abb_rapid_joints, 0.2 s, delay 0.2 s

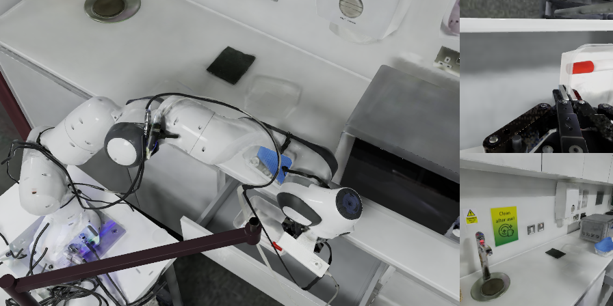R joints -45 46 -32 -72 28 93 -83, 595 290 30, -30 -1 -95, -95 -6 30, 3. Camera 802 -263 1278, -34 45 -82, 80 60 0
MoveAbsJ [-45.3,46.0,-32.1,-71.6,27.8,92.6,-82.7], vmax, fine, tool0;
g_MoveTo 2.6;

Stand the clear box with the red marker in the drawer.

MoveAbsJ [-45.4,50.1,-30.1,-73.6,29.0,98.5,-83.0], vmax, fine, tool0;
g_MoveTo 0.0;
